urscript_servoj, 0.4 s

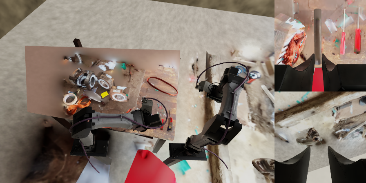R joints -25 86 87 -77 0 -92, 263 -472 223, 23 -11 -97, 89 -38 25, 35. L joints -78 98 73 -45 -40 -62, 159 -27 126, 69 -12 -72, -16 -99 1, 13. Camera -182 15 982, 53 1 -85, 3 -100 1
servoj([-0.4359, 1.5002, 1.5272, -1.3451, 0.0034, -1.6014]) # right
rq_move(154) # right
servoj([-1.3626, 1.7031, 1.2681, -0.7879, -0.7045, -1.0765]) # left
rq_move(215) # left

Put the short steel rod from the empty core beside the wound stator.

rq_move(156) # right
servoj([-1.3967, 1.8727, 1.2772, -0.6785, -0.7287, -1.1273]) # left
rq_move(255) # left
